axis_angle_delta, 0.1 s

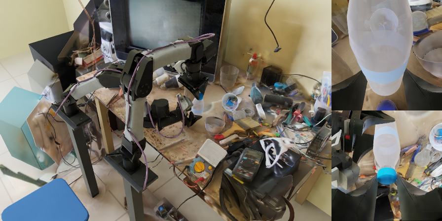R 363 -252 196, 24 17 -95, 97 -1 25, 30. L 395 -227 64, 94 -33 8, -30 -92 -27, 53. Camera -392 -822 894, 54 55 -64, 71 -70 0

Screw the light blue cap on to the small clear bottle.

right position: 0.4 0.4 -0.7; rotation: 0.30 0.23 -0.93 10.9; gripper: 2.3
left position: 0.0 -0.1 0.3; rotation: -0.70 -0.56 -0.44 0.7; gripper: 1.2
